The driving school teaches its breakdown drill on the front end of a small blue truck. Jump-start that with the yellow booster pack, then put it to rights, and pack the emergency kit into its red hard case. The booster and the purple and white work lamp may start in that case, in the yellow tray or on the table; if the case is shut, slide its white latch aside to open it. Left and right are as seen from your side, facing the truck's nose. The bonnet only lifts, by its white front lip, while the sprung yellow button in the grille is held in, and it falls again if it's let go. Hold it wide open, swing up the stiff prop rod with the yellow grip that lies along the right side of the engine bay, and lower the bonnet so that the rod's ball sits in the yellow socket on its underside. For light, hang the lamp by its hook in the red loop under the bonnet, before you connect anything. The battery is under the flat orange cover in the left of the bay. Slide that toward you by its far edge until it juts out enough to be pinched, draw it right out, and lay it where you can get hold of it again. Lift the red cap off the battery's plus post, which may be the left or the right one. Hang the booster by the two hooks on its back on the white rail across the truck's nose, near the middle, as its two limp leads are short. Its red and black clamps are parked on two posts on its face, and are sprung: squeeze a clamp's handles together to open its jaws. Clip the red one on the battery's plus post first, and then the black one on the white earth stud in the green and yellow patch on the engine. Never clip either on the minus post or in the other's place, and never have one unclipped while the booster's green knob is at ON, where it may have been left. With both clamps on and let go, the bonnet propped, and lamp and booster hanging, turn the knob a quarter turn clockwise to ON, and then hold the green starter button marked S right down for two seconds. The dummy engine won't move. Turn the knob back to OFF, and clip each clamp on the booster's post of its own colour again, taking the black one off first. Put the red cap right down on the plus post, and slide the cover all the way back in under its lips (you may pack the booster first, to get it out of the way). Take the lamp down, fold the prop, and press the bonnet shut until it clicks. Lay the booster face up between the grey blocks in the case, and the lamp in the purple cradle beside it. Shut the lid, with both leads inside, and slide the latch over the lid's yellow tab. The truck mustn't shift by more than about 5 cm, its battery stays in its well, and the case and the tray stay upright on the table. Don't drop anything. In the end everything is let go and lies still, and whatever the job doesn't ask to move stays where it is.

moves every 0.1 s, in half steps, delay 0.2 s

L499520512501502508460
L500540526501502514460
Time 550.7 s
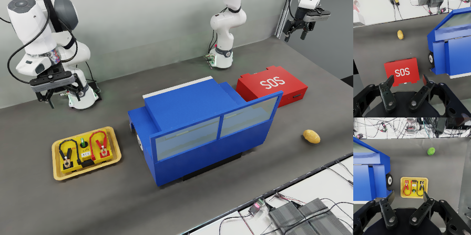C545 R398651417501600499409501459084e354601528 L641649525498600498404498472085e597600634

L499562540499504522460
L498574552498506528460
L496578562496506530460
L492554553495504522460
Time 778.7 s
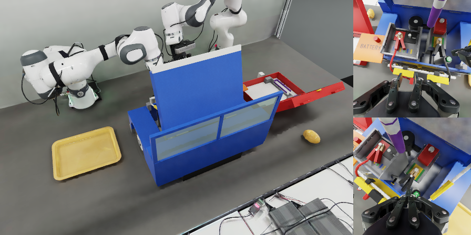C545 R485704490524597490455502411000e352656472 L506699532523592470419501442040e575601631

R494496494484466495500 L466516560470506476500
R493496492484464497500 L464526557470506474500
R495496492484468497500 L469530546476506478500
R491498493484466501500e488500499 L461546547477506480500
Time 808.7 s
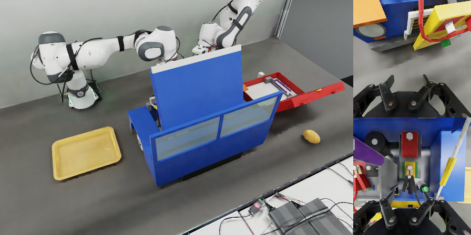C545 R492707493506599490409501458084e370640482 L534739570485596476402483491085e626610633

L551392450499500508500
R498506500 L561384446496498504500
R498506500 L550394444494498504500
R498506502 L554388434490496505500
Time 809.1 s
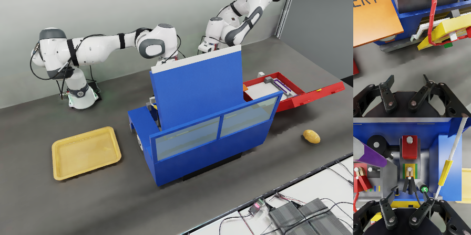C545 R493706493505599488409499458084e371638484 L542732570485597482402483491085e641618641

R500504502 L561384428490494501500
L571376421490492499500
L557388426488492501500
L544402433486492503500
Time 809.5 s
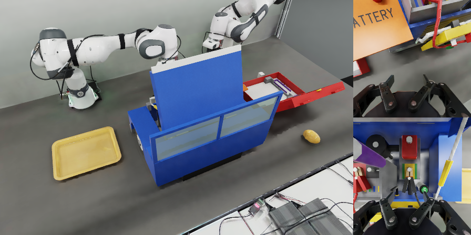C545 R493706492505599488409499458084e371638484 L549725569487598484402485490085e648623648

L548398433486492501500
L557388428486490495500
L571370417485486493500
R500502504 L559382422486488497500
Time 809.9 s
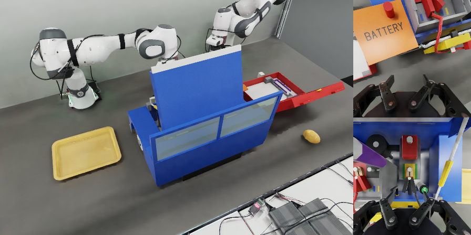C545 R493706492505599488410499457084e371638484 L554719566490598483401488489085e650625652

R500502504 L548398433486490499500
R500500504 L549396431484490497500
L553390428484488495500
R500496502 L557380422482486493500
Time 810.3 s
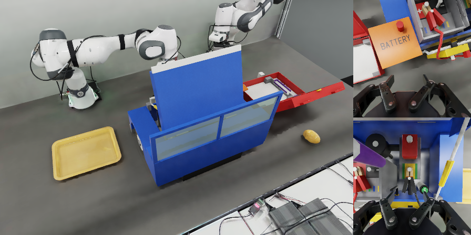C545 R493707492505599489410500457084e371638483 L558711561496598481401493486085e649624653

L557382424482486493500
L553390430484486495500
L550400435486486495500
L546406439486486497500
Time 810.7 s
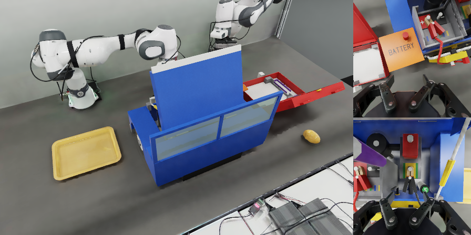C545 R493706493505599490410500457084e371639483 L562705557501598478401497484085e649623654

L542412441486486497500
L540414443486486497500
L540416443488486495500
L542416443488486495500
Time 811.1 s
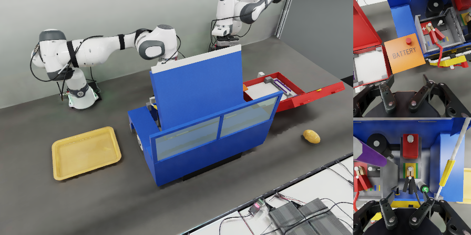C545 R493706493506599490410501457084e371639483 L564701554503597476402498482085e648623654

L542416443486486495500
L538420445488486495500
L535424448488488495500
L535428450488488495500
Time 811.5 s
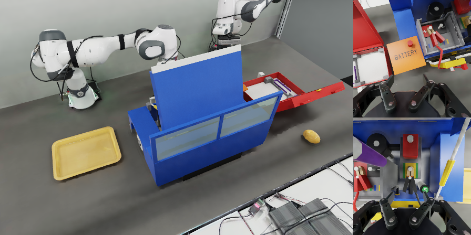C545 R493706493505599490410500457084e371639483 L565699553504597475402499481085e648623654

L533430452488488497500
L533430452488488497500
L533430452488488497500
L529436456490488497500
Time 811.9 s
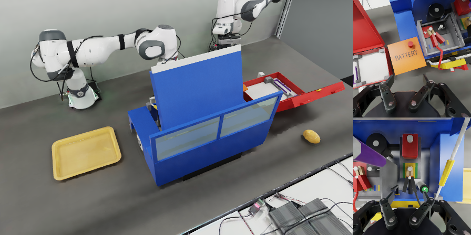C545 R493706493505599490410500457084e371639483 L566698552505597475402500480085e648622654

L524452466492490499500
L517474479496494500500
L509492491
L504504500
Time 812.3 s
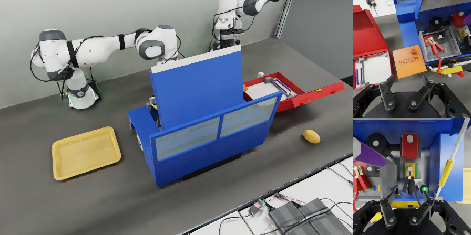C545 R493706493505599490410500457084e371639483 L569690547507595471403500476085e647621655

L500506504
L498506504
L498506504
L498506504
L498504504
L496504504
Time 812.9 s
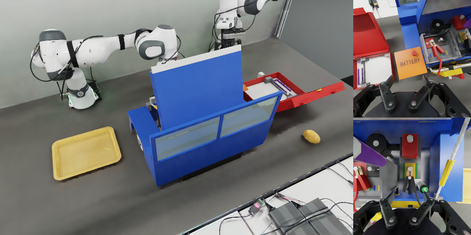C545 R493706493505599489410500457084e371639483 L570689546508595470403500475085e646621655

L496502502
L496502502
L496502502
L496502502
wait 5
R502518500500504500500
R504534498500508500500
R504536498500508500500
R506540500502508500500
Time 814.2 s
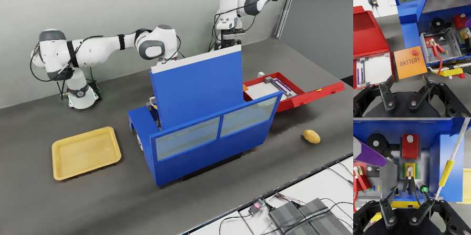C545 R493707493505599489410500457084e371639483 L570689547508595471403500475085e646621655

R512540501502506498500
R514530503
R514530505
R514530505
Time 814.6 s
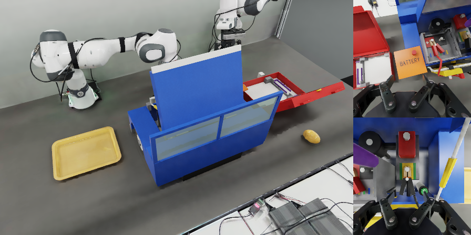C545 R492711491504599487409498459084e371639483 L570690546508595471403500475085e646621655

R514530505
R514530505
R514530505
R514530505
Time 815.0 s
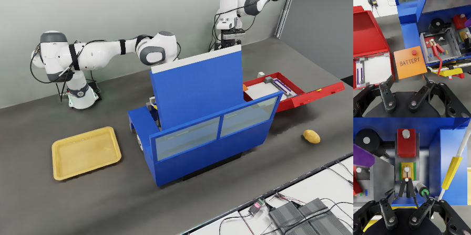C545 R492714491504599487409498459084e371640482 L570689547507595471403500475085e646621655

R514528505
R514522505
R515516507
R513512507
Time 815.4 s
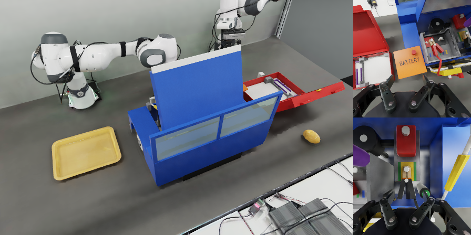C545 R492717491504599487409498459084e371641482 L570689547507595471403499476085e647621655

R512510505
R512510505
R510510503
R508508503
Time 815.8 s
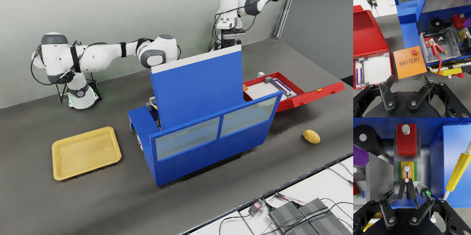C545 R492717491504599488408499460084e371642481 L570689547507595471403499476085e647621655

R506504502
R504500500
R502496496
R502496496
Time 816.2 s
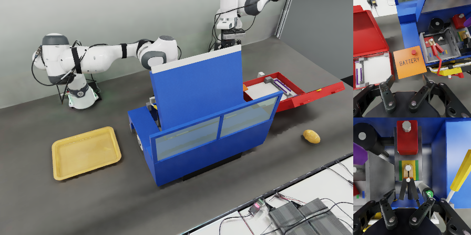C545 R493719492505599489408500461084e372643481 L570689547507595471403499476085e647621655

R502496496
R502496496
hold
hold
hold
